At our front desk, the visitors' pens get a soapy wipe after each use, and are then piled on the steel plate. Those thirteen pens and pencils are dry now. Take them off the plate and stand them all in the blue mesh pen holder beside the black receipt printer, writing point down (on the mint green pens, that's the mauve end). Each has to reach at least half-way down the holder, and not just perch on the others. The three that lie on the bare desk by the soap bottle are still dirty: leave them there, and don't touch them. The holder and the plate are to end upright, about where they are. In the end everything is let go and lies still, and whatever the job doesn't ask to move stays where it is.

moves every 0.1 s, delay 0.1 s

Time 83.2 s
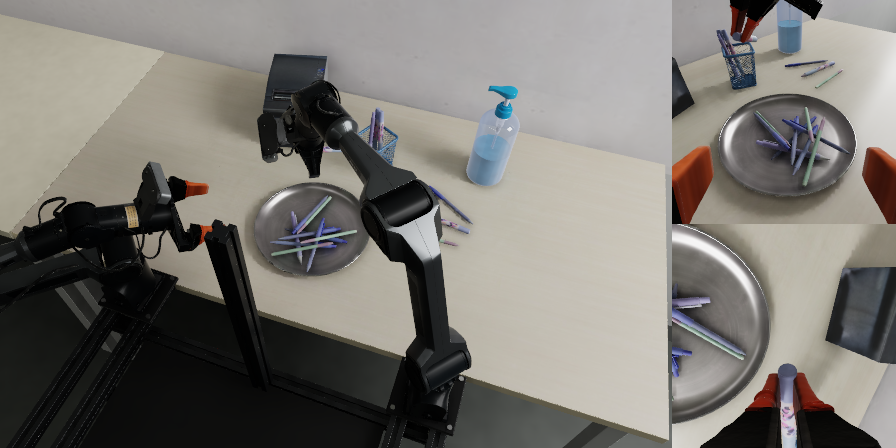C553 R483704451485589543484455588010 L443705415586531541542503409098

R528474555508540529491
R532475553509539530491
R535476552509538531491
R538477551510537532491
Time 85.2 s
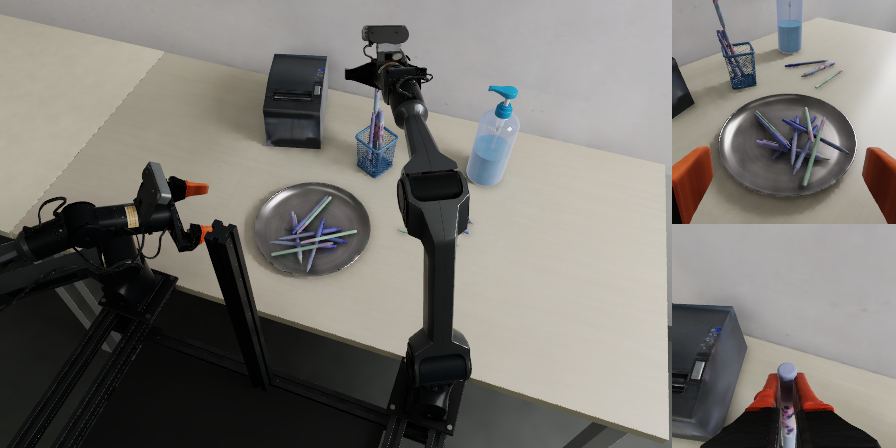C553 R523688497492549587600504507010 L443705415586531541542503409098

hold
hold
hold
R500514498500500499509
R499527496
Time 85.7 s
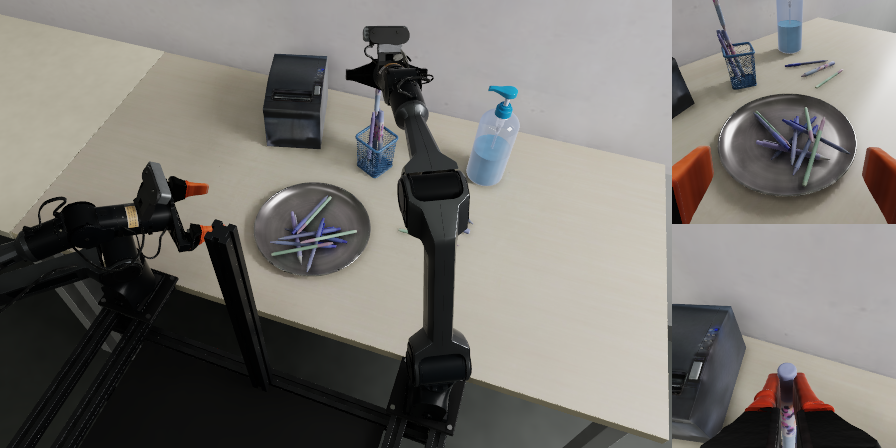C553 R523689497492549587600504507010 L443705415586531541542503409098

R499535495
R498532494501499499500
R497526494
R497523495502498499500
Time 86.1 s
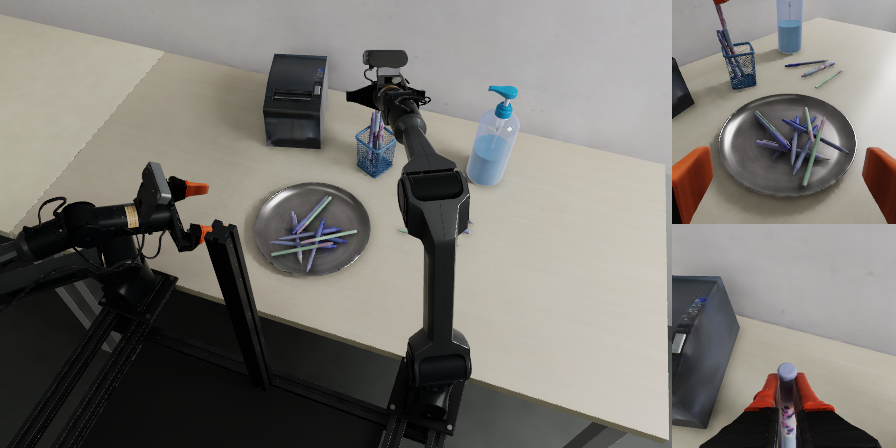C553 R524702495492551586600504506011 L443705415586531541542503409098

R497520495
R496520496502499499500
R497520496
R496521497
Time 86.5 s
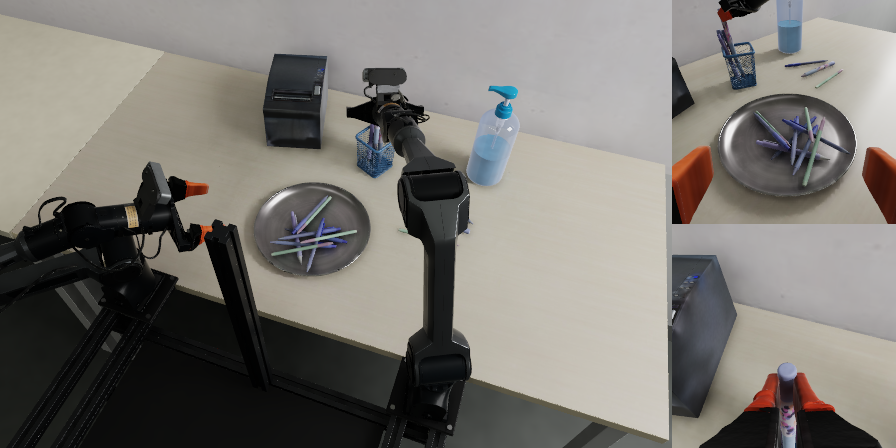C553 R524710493492550586600504507011 L443705415586531541542503409098

R495520497
R495518497
R495516497
R495515498
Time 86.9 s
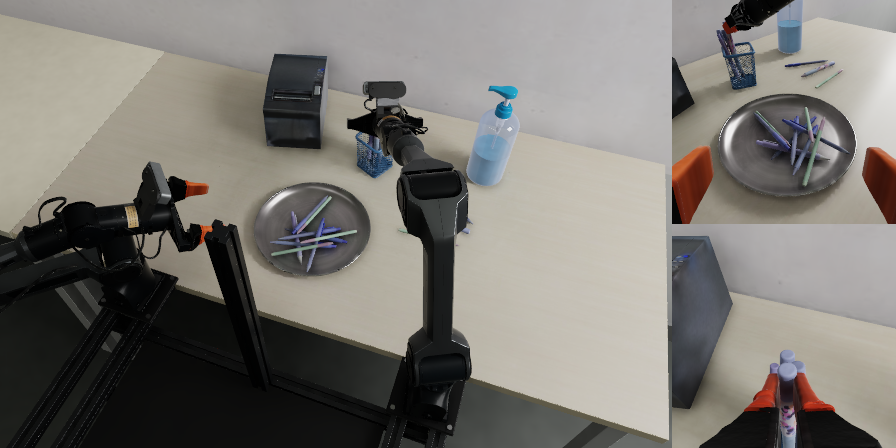C553 R525717492492550586600504507011 L443705415586531541542503409098

R495510498
R495505499
R496501500
R496499500
